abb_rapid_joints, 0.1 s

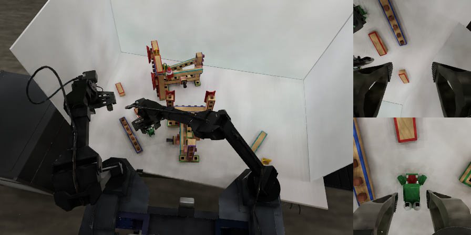R joints 60 48 -26 -1 67 31, 262 185 58, 1 0 -100, 49 -87 0, 43. L joints 18 -29 39 -1 69 1, 234 362 264, 20 6 -98, -28 96 0, 55. Camera -197 31 996, 50 3 -87, 7 -100 1
T_ROB_R: MoveAbsJ [60.0,48.1,-26.2,-1.4,67.2,31.1], vmax, fine, tool0;
T_ROB_R: g_MoveTo 42.5;
T_ROB_L: MoveAbsJ [17.9,-29.3,38.9,-1.4,68.5,1.3], vmax, fine, tool0;
T_ROB_L: g_MoveTo 55.3;

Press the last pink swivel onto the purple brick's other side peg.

T_ROB_R: MoveAbsJ [60.8,46.5,-27.3,-1.1,66.4,30.3], vmax, fine, tool0;
T_ROB_R: g_MoveTo 43.4;
T_ROB_L: g_MoveTo 55.2;
